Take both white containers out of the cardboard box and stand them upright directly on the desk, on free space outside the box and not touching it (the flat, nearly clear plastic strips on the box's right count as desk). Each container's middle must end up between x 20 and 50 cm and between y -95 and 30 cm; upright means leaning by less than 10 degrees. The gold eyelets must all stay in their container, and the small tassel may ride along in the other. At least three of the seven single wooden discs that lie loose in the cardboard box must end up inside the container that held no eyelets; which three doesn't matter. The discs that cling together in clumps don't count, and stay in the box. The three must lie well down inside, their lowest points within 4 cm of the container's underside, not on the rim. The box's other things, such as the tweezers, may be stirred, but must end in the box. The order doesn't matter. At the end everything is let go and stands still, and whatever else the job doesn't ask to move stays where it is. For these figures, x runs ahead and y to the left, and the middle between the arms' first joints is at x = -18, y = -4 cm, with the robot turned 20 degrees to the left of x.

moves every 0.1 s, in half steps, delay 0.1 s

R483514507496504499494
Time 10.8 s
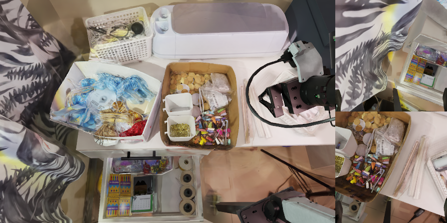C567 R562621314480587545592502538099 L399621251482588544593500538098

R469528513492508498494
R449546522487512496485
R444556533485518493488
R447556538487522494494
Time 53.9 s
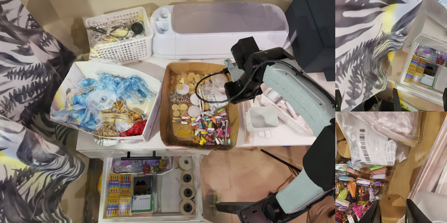C567 R555673334498600509596499528025 L399621251482588544593500538098

R573466453505504506500
R566468455505504506500
R545468464505500504500
R533470466505500504500
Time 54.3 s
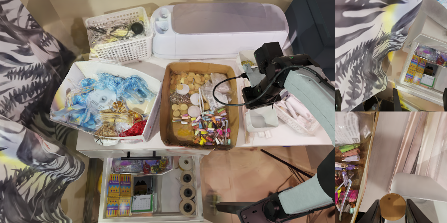C567 R568673328499600508597499523025 L399621251482588544593500538098

R529472467
R530472465503500503500
R526470470
R519470472505500504500
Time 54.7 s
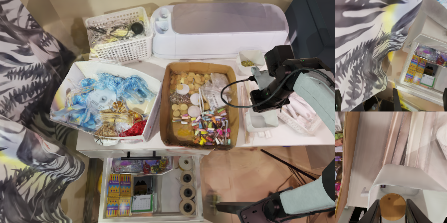C567 R573673326499600506598499522025 L399621251482588544593500538098

R515472473505500504500
R513472472505500504500
R513472472505500504500
R513474472505500504500
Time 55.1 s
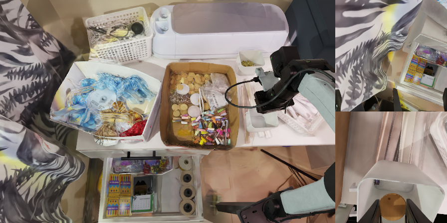C567 R576673325500600506598499521025 L399621251482588544593500538098

R513474472505500504500
R507474477505500504500
R502472480505498504500
R500472481505498504500
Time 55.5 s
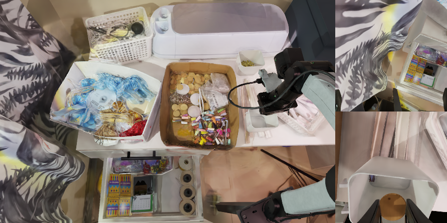C567 R578673323500600505598499520025 L399621251482588544593500538098

R498472480507498504500
R497470482507500504500
R497470482507500504500
R498472487505500504500
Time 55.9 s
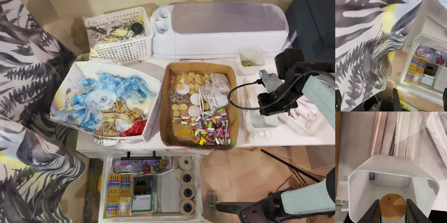C567 R578673323499600506598499521025 L399621251482588544593500538098

R499482489
R498494493
hold
hold
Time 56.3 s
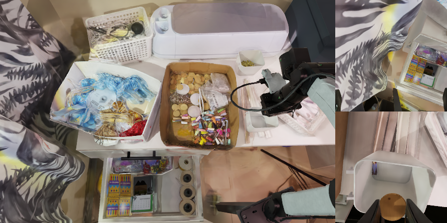C567 R578670321498600507598500521025 L399621251482588544593500538098

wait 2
R501518496496502499500
R503534490490502497500
R503558490490502497500
R504568499492504498500
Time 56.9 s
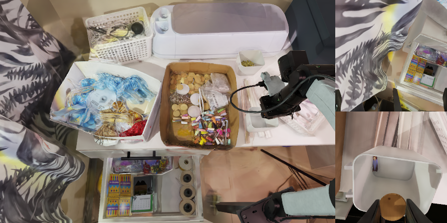C567 R578672319498600504598501521025 L399621251482588544593500538098

R504574507495504496500
R504556520
R503550524
R504544526505502497500
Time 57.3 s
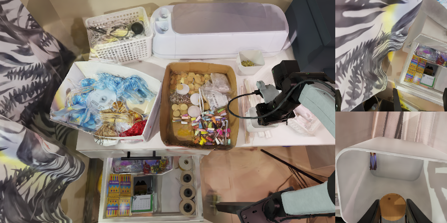C567 R578680316498600499598502521025 L399621251482588544593500538098

R504546522
R504544520
R504538520
R504532520
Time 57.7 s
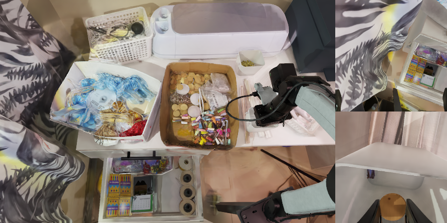C567 R578684317498600500598502521025 L399621251482588544593500538098

R505532518
R504534516
R504536514
R504532514
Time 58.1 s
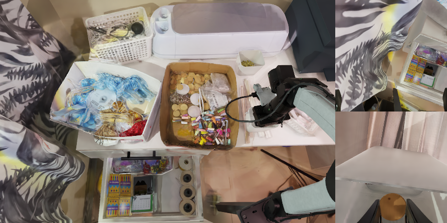C567 R578687317498600500598502521025 L399621251482588544593500538098

R504526516
R504520516
R504518514
R504518514501502498514
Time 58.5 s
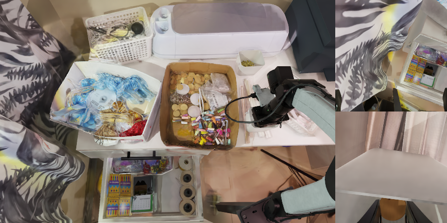C567 R578688317498600501598502521025 L399621251482588544593500538098

R504518514501502498509
R503516511
R503508509
R503502505
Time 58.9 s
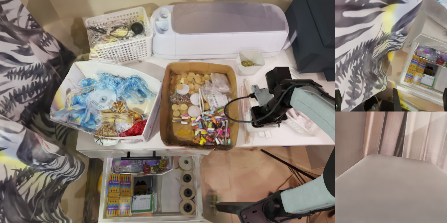C567 R578690318498600500598502521035 L399621251482588544593500538098

hold
hold
hold
hold
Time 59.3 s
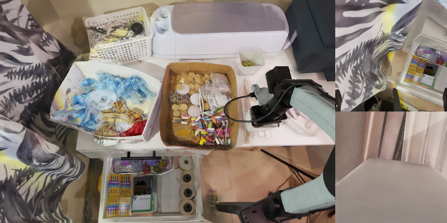C567 R578690319498600501598502520035 L399621251482588544593500538098

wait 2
R501476498
R501452498
R501408498
R501366502
R476372511504496499500
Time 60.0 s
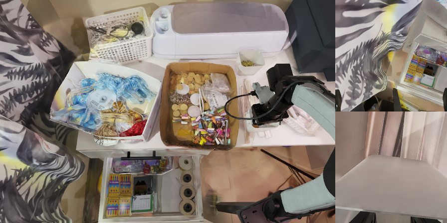C567 R578685320498600500598502520035 L399621251482588544593500538098

R452396513506492500500
R435430507502488501500
R421456513501484502500
R419470525503484503500
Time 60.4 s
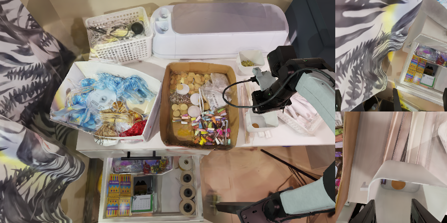C567 R572672325497600506597501524035 L399621251482588544593500538098

R417486533503484503500
R439492523503488503500
R437488527505488504500
R431484535509488505500
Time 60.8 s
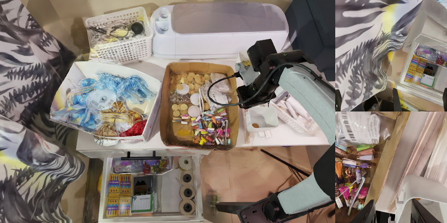C567 R561671329497600506595501531035 L399621251482588544593500538098

R414484549513484504500
R429488539511486504500
R429488541513486506500
R425486546513486506500
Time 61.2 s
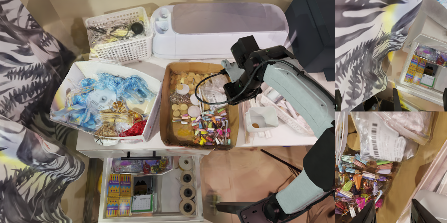C567 R551672333495600508593501538035 L399621251482588544593500538098

R410484556517484507500
R425486546515486507500
R426486544515486507500
R423484547515486507500
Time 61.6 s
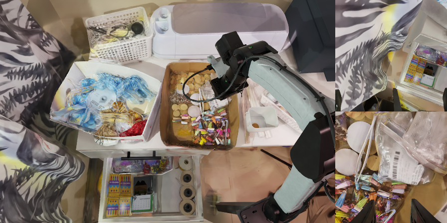C567 R542672339493599511590501544035 L399621251482588544593500538098

R408484555515482507500
R424486542513484506500
R426488538513484506500
R425488540513484506500
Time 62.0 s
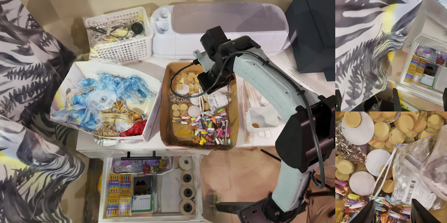C567 R531672345491598515587501550035 L399621251482588544593500538098

R409486552515480507500
R424488537511482505500
R428500530511480504500
R431508527513476504500
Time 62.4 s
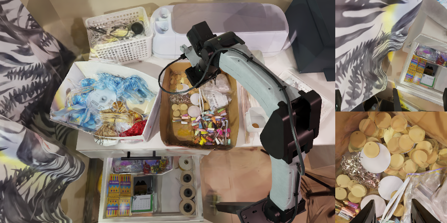C567 R521673352487597519584500555035 L399621251482588544593500538098

R425514533515474505500
R437506529513478504500
R448510526515480507500
R458510521515482507500
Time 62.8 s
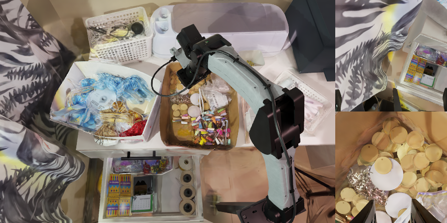C567 R514677355486597520579499561035 L399621251482588544593500538098

R463516520515484507500
R467524513511484505500
R468524509509484505500
R468520509509486505500
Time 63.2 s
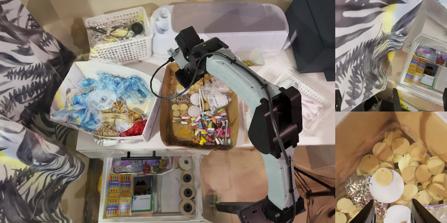C567 R512680357484596523577498564035 L399621251482588544593500538098

R469518505508486502500
R472520504508488502500
R473522500506488502500
R475524501505488504500
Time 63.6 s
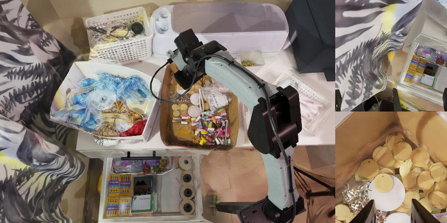C567 R511683358483595525576497565035 L399621251482588544593500538098

R477514501505488504500
R476508503505488504500
R476502503505490504500
R477502501505490504500
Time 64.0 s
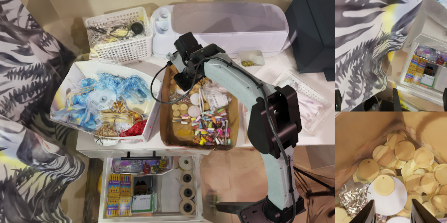C567 R511685358483595525575496566035 L399621251482588544593500538098

R477502499505492504500
R479502500503492503500
R480500498503492503500
R484498499501494502500
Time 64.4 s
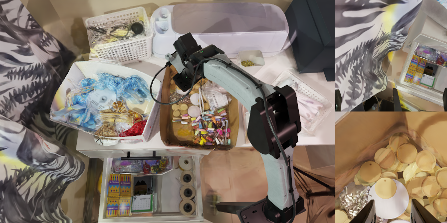C567 R510685358482595526574496567035 L399621251482588544593500538098

R489498501
R496500501
R499498504
R499494504
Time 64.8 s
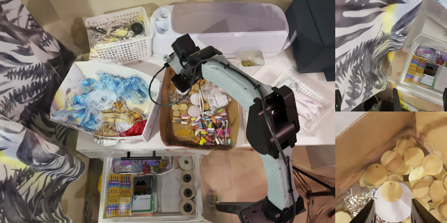C567 R509686358481595525572496569035 L399621251482588544593500538098

R499492504
R499492504
R501494504
R501494504
R502498501
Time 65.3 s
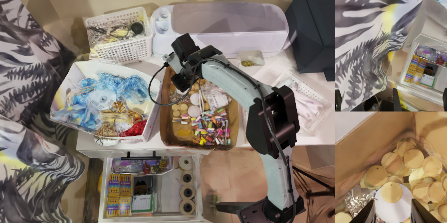C567 R508685358480595526572496569035 L399621251482588544593500538098

hold
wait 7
R501516498498500501500
R500526500
R500530500497500503500
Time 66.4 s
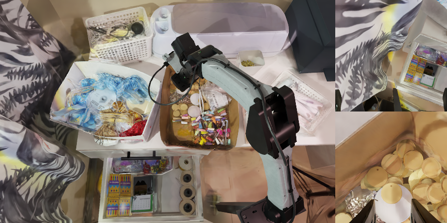C567 R508685358480594526572496569035 L399621251482588544593500538098

R500536500
R501538498
R500536500
R499532502
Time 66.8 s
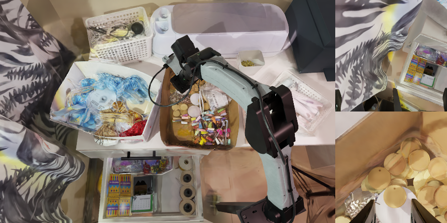C567 R508688358479595525572498570035 L399621251482588544593500538098

R499532504
R501532502
R502530501
R502526501
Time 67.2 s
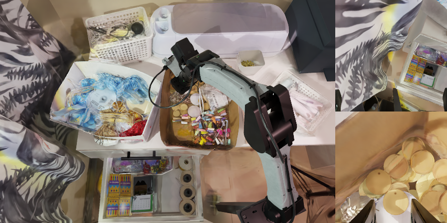C567 R507691358479595525572498570035 L399621251482588544593500538098

R502520501
R502516501
R502516499
R502516499
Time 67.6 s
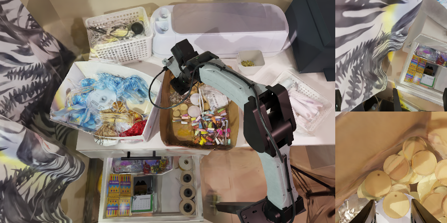C567 R507692358479594525572498570035 L399621251482588544593500538098

R502514499
R502512499
R502508501
R502506501
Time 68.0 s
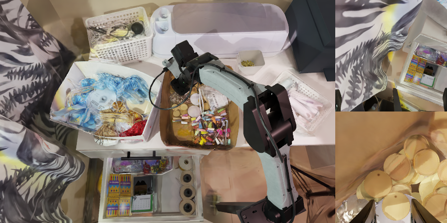C567 R507693358478594525572498570035 L399621251482588544593500538098

R502506499
R503504497
R505504497
R503504497
R503504497
R503504497
R503504497
R503504497
R503504497
R503504497
R503504497
R502502499
R502502499
R503502497
R502502499
R502502499
R502502499498500499495
R502502499498500499495
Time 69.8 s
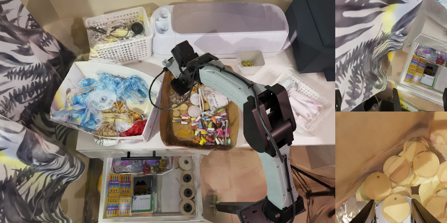C567 R507693358478594526572498570034 L399621251482588544593500538098

R501502498498500499494
R501502498498500499494
R501502498498500499494
R499502498498500499494
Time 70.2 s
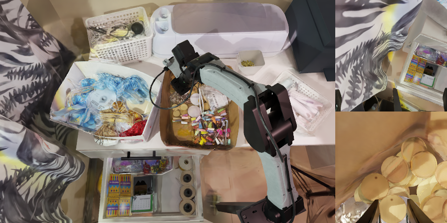C567 R507693359477594526572498570026 L399621251482588544593500538098

R499502498498500499494
R499502498498500499495
R499502498498500499495
R499502498498500499507
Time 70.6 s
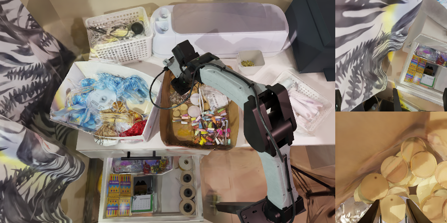C567 R507693359477594526572498569025 L399621251482588544593500538098

hold
hold
hold
hold
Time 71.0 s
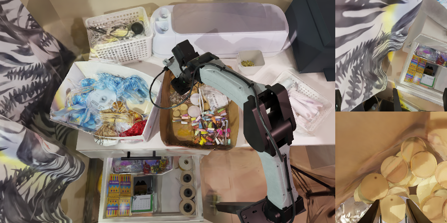C567 R507693359478594525572499569025 L399621251482588544593500538098

hold
R499478498
R501452498
R503404497496506499500
R504358499498512499500
R530338490502522501500
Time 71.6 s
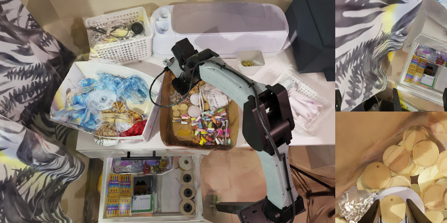C567 R509690357481596520572500569025 L399621251482588544593500538098

R566344470500528500500
R591390448495528496500
R600402453501528498500
R597414463508526500500
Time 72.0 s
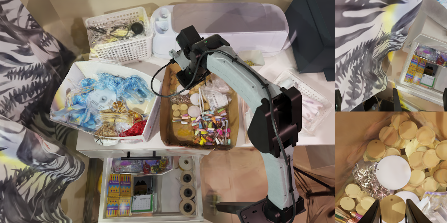C567 R516678351485598514579504561025 L399621251482588544593500538098

R567424481514520502500
R561432485516516503500
R564436484518516503500
R578438478518518503500
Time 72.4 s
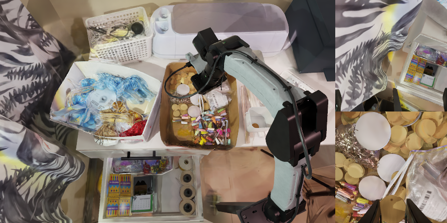C567 R529677342490599507585505552025 L399621251482588544593500538098

R560432495524516505500
R558430501525516506500
R560438495524516503500
R573444487522518503500
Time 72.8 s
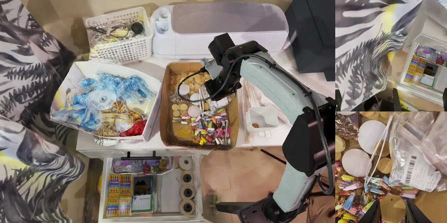C567 R539675337492600505589505546025 L399621251482588544593500538098

R559444497524514503500
R561444500525514501500
R562446496525514501500
R576452486521516500500
